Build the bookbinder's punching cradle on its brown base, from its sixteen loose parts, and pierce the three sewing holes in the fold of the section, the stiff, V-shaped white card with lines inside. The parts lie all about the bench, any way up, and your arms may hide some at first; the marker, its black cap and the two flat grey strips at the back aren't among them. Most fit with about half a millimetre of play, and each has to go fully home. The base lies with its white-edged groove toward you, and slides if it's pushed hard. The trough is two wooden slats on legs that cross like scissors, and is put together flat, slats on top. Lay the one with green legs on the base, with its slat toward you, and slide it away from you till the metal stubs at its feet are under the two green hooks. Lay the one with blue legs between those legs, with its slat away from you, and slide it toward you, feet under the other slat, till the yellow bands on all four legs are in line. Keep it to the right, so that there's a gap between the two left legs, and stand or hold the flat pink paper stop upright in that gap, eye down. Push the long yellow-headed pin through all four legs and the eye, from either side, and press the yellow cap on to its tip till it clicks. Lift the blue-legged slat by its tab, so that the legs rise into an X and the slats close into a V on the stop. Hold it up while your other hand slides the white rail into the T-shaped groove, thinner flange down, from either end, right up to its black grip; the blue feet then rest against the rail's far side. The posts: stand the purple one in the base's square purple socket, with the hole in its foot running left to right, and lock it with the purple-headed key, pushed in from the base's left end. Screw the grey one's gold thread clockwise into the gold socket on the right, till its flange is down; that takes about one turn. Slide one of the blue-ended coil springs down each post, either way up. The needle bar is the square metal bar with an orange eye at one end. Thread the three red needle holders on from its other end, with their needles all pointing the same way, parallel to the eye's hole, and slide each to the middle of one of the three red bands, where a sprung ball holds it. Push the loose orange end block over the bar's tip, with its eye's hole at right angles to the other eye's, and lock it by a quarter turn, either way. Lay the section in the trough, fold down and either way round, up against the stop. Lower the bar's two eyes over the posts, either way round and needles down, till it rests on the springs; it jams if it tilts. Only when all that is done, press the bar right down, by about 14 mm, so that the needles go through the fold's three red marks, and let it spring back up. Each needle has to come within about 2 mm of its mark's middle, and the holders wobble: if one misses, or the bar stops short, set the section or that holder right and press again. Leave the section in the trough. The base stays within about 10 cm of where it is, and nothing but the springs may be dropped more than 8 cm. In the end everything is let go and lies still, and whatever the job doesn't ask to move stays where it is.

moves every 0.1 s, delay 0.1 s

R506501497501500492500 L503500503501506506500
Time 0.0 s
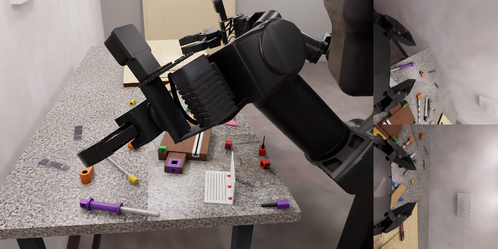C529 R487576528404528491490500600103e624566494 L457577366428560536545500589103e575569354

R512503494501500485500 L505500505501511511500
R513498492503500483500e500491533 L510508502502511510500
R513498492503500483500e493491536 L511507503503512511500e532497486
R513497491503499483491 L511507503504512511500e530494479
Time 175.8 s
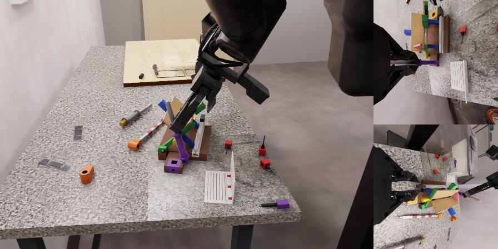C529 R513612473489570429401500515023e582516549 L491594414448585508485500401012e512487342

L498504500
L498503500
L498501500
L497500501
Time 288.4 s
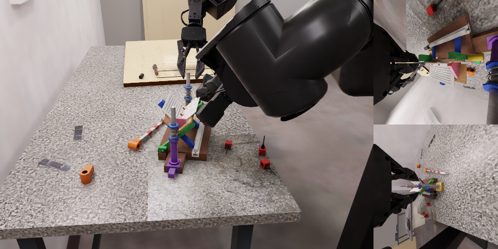C529 R502587481490571430599500485037e573488548 L509592459462550578429430511001e524528334

L497499495
L498499494
L498498496
L499498498
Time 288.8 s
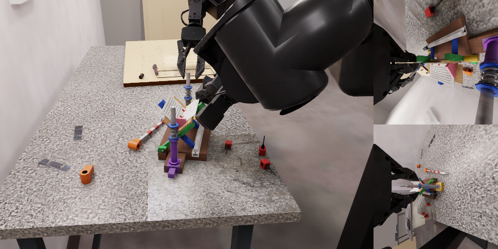C529 R502587481490571430599500485037e573488548 L509592457462550578429430511001e523526333

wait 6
L499500501
L499501501
L500501501500500501514
L500501500500500501508
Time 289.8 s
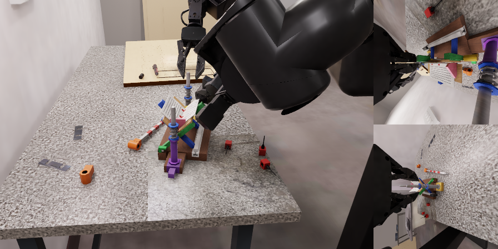C529 R502587481490571430599500485037e573488548 L508592457462550578429430511002e524526332

L501502500500500500505
L501501501
L501501501
L502501501
L511491499
L521481498
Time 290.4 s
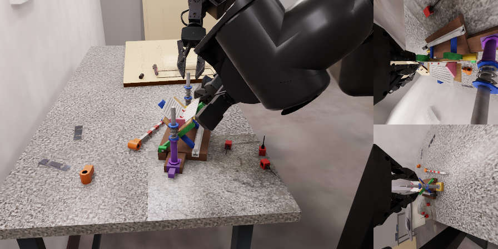C529 R502587481490571430599500485037e573488548 L508592457461550577430429511008e524526332

L512476490502497497500
L496477479502494496500
L489485480501494497500e506487482
L486491483501490495500e505494489
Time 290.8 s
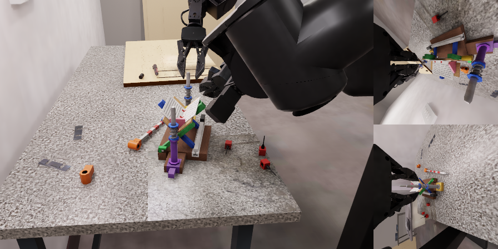C529 R502587481490571430599500485037e573488548 L511584451459551576427432506008e526524327

L481492483502486493500
L478494482503484491507
L478498481503483491507
L475501481502483491514
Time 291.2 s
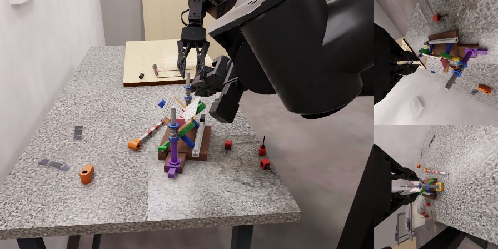C529 R502587481490571430599500485037e573488548 L503581443451554568420441489010e528523324

L475503482502483491511
L473503483503483491516
L475504483503484490512
L474505483502483491516
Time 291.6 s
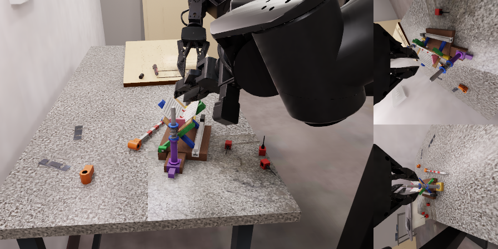C529 R502587481490571430599500485037e573488548 L493583436444560557418453468026e530524323

L473505483502483492511
L475507486503483491516
L474507485503483490511
L475508486503484490516
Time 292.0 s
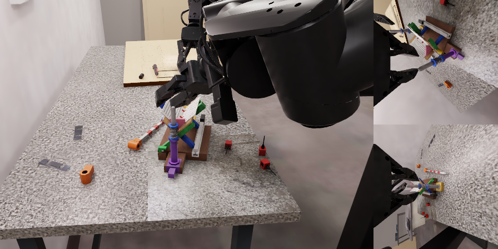C529 R502587481490571430599500485037e573488548 L483585428439566544423465447043e530525323

L473508485502483491511
L474510485502483491516
L474510487503483491511
L474511486503483491516
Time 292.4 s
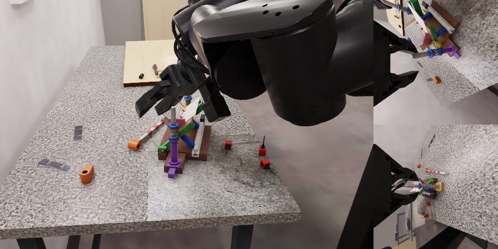C529 R502587481490571430599500485037e573488548 L472589421440573531434477428060e528526326

L474512486502484491511
L474513486502484491507
L474513488503483491500
L474513488503483491500
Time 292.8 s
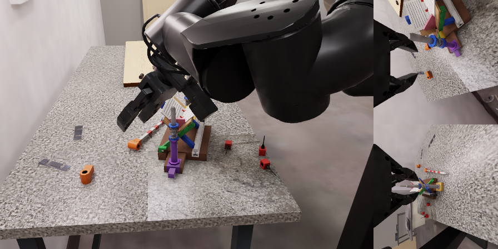C529 R502587481490571430599500485037e573488548 L462594415444581519451487414072e526527330

L474514488502483491500
L473515488502483491500
L473516489503483491500
L475518490503484491500
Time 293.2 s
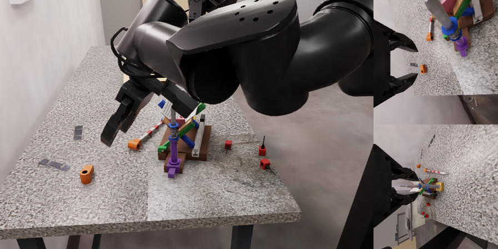C529 R502587481490571430599500485037e573488548 L452601409452587509472495404072e523529336

L478517492502486492500
L484512496502489494500
L488510499501493497500
L491510499501496498500
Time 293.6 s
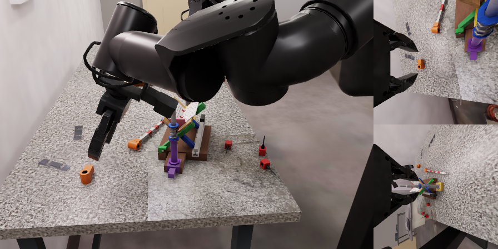C529 R502587481490571430599500485037e573488548 L444607405460592503490499401072e520529344

L493511500501497498500
L494509499500497498500
L496507501500498498500
L497506502501498499500
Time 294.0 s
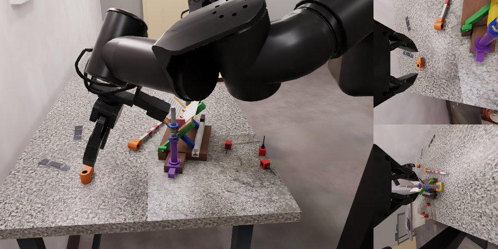C529 R502587481490571430599500485037e573488548 L441611404462593502495500400072e518529347

L497506501501498499500
L497507500
L497507500500498499500
L498504501
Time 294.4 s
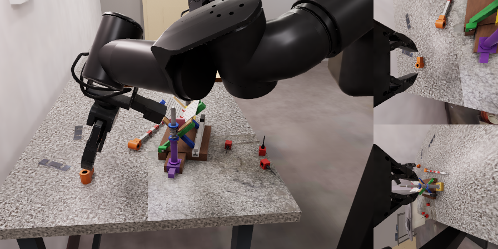C529 R502587481490571430599500485037e573488548 L439613403463593502497501400072e518529349

L499501502
L500500502
L501500502
L501501502
L501501503
L501501502
L501501502
L501501502
L501501502
L501501502
L501501502
hold
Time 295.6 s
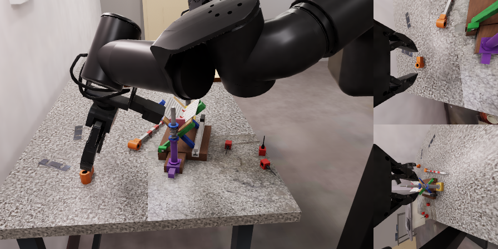C529 R502587481490571430599500485037e573488548 L439613404463593501498501400072e517529350

hold
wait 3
L496509500500500499487
L494516500500500499487
L494515499499499500490
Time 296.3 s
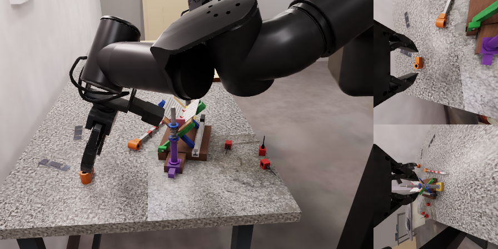C529 R502587481490571430599500485037e573488548 L438616404464593502498501400067e517530352

L494511500
L495509500
L496506499
L496504499
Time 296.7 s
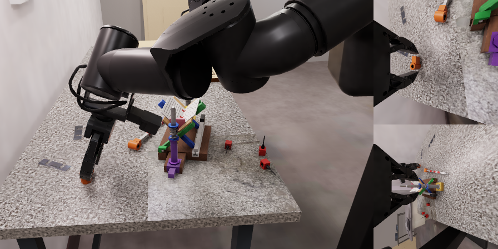C529 R502587481490571430599500485037e573488548 L437621404464593501499501400061e517530356

L496505499
L496505499
L496505499
L496505500
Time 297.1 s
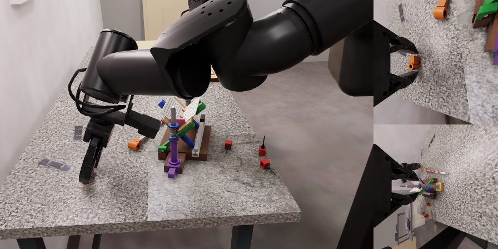C529 R502587481490571430599500485037e573488548 L436624404464593501499501400061e516530358

L497502500
hold
L498498499500500500460
L498499499500500500460
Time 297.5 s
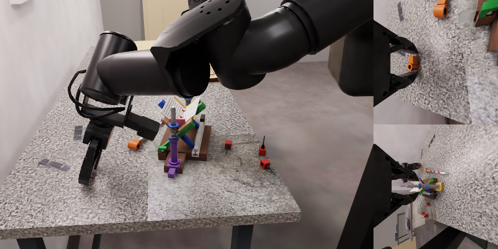C529 R502587481490571430599500485037e573488548 L435625404464593501499501400056e516530360

L499499499500500500460
L500500498500500500460
L501500499500500500460
L500500499500500500460
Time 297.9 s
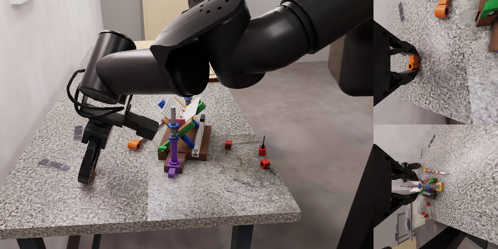C529 R502587481490571430599500485037e573488548 L435624404464593501499501400048e516530360

hold
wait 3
L500489500
L500478500
L512480496
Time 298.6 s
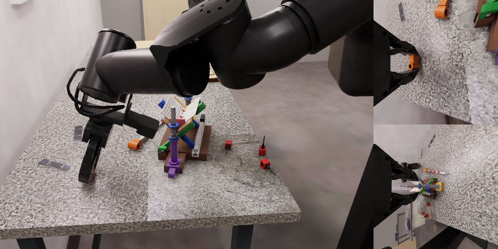C529 R502587481490571430599500485037e573488548 L435622404465594501499500400048e516530358

L525488490
L535497485
L537502485
L536504486
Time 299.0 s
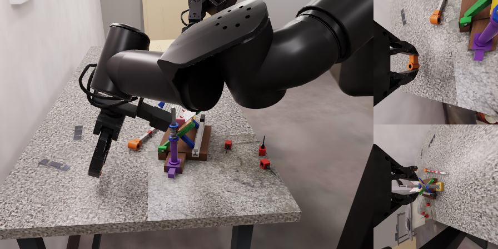C529 R502587481490571430599500485037e573488548 L445617401464593501499501400048e521532345

L537506485500501498490
L525504490
L520505491
L520505493
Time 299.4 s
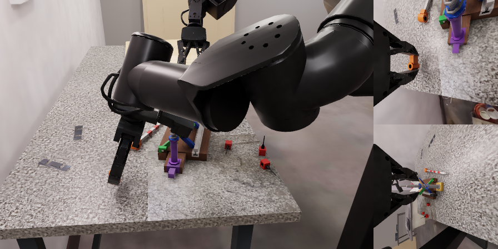C529 R502587481490571430599500485037e573488548 L456618396465594501498501400048e527534334

L522508491
L518506493
L514505494
L511503495
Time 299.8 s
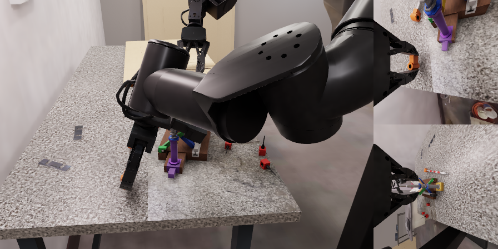C529 R502587481490571430599500485037e573488548 L463621394465594502498501400048e532535330

L508502497
L504504498
L502506499
L501505500
